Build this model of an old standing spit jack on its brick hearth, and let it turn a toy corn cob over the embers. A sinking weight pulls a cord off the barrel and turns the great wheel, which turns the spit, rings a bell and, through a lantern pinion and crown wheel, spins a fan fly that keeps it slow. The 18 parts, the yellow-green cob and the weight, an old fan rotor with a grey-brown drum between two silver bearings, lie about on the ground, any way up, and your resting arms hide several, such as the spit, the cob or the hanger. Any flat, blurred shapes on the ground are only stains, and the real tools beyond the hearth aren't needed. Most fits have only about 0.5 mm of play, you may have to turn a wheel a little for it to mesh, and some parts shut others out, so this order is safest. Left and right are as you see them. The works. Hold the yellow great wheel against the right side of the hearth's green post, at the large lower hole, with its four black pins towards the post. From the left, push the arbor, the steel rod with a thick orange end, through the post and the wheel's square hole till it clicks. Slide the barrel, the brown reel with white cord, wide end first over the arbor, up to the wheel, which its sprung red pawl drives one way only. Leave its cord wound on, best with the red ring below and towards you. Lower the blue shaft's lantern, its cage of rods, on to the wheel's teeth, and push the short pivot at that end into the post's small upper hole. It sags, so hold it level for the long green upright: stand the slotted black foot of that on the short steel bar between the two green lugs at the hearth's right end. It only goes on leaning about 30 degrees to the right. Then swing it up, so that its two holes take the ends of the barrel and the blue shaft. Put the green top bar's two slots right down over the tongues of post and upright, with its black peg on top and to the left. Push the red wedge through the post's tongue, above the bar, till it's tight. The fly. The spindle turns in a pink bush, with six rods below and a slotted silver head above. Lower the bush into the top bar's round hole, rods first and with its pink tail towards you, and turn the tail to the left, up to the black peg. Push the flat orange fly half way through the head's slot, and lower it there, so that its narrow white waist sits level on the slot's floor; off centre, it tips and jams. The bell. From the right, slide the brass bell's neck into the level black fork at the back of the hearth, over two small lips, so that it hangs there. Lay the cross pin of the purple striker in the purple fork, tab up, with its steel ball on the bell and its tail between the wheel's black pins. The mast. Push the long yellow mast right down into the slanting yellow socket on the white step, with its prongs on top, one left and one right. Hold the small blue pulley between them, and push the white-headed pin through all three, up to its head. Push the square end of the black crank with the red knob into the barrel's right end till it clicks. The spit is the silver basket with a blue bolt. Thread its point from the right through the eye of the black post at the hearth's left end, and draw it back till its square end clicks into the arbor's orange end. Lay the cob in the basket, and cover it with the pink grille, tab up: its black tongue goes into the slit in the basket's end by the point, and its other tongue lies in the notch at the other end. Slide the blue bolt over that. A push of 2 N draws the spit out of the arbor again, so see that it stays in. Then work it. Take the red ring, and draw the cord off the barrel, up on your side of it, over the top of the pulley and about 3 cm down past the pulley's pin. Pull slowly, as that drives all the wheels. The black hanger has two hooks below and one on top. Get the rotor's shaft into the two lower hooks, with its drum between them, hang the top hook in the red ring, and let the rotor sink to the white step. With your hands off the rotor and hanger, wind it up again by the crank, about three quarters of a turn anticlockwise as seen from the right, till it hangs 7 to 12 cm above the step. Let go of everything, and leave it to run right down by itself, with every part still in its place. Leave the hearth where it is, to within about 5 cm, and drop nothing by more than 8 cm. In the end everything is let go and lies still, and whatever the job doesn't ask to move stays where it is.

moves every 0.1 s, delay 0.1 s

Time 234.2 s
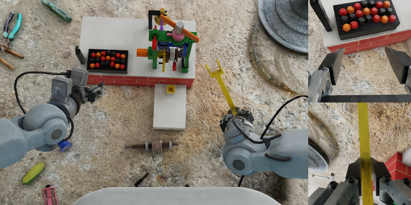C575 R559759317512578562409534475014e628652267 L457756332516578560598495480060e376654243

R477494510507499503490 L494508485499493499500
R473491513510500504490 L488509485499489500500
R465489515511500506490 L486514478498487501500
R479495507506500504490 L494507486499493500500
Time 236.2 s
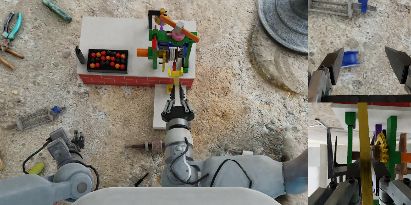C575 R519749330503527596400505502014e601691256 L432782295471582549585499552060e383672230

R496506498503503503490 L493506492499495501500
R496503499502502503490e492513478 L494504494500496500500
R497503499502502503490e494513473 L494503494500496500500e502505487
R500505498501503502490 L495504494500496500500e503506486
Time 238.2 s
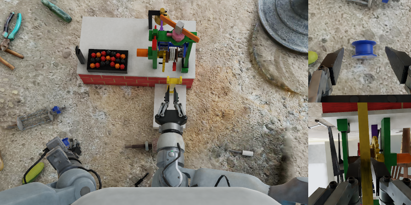C575 R516753330505522597400498506014e594700239 L428786290465582545580500561060e385676223

R501507501e496505486
R503510500
R502508501
R502507502
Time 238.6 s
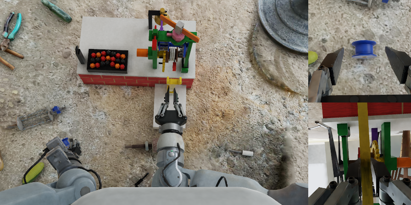C575 R516755331506522597400498506014e593701236 L428786290465582545580500561060e385676223

R501508502
R501508502e496503494
R501508502e495503493
R501508501
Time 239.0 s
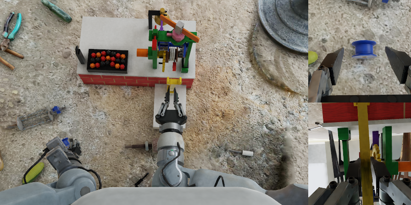C575 R517758332506522597400498506014e592701236 L428786290465582545580500561060e385676223

R500508501
R500508501
R500508501
R500508501
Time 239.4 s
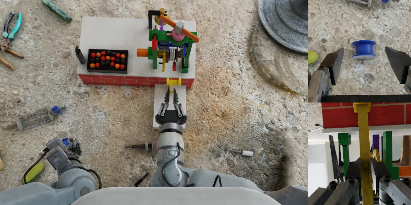C575 R517760332506522597400498507014e591702235 L428786290465582545580500561060e385676223

R500508501
R500508501
R500508501
R500509502
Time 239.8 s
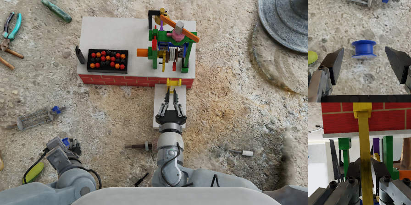C575 R517763333506522597400498507014e589702235 L428786290465582545580500561060e385676223

R500510502
R500500500
R500500500
hold
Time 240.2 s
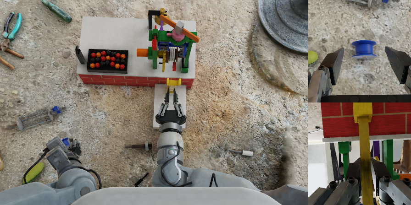C575 R517764333506522597400498506014e589703235 L428786290465582545580500561060e385676223

hold
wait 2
R500502500
R501502501
R501503501
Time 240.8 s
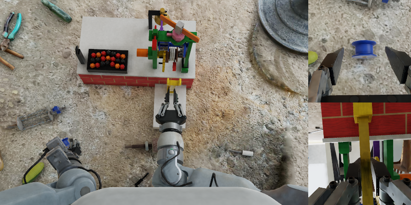C575 R517765333506522597400498507014e589703235 L428786290465582545580500561060e385676223

R500504501
R500505501
R500505502
R500505502
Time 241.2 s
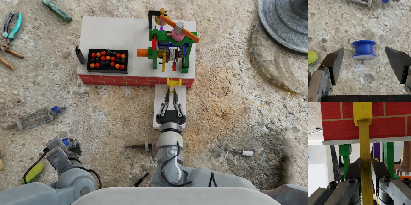C575 R517765334506522597400498507014e588703236 L428786290465582545580500561060e385676223

R500500500
R500500500500500500490
hold
hold
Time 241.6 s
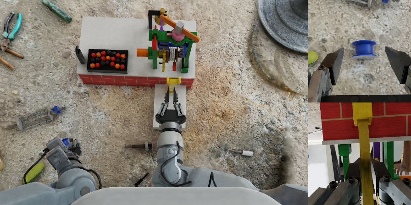C575 R517765334506521597400497507014e588703236 L428786290465582545580500561060e385676223

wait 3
R501501500
R501502500500500500514
R501501500500500500512
R501501500500500500510
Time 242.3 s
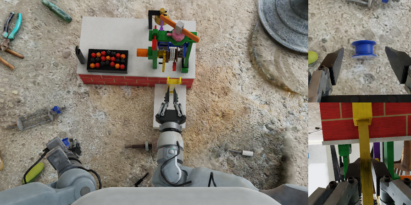C575 R517766334506521598400497507023e588703236 L428786290465582545580500561060e385676223

hold
hold
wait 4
R500499493
R500498487
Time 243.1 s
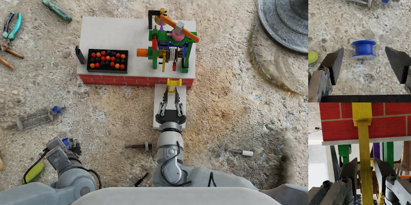C575 R517766333506521598400497507024e588703235 L428786290465582545580500561060e385676223

R499498489
R498497490
R499495491
R498496490
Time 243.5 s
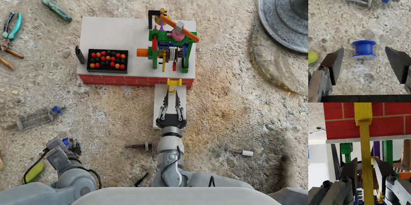C575 R517764329506521598400497507024e589703233 L428786290465582545580500561060e385676223

R498496491
R498496492
R498496492
R498496492
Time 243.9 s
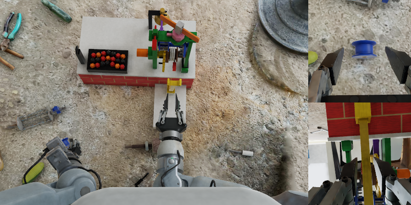C575 R517763326506521598400497507024e590703232 L428786290465582545580500561060e385676223

R499498495
R499499497
hold
hold
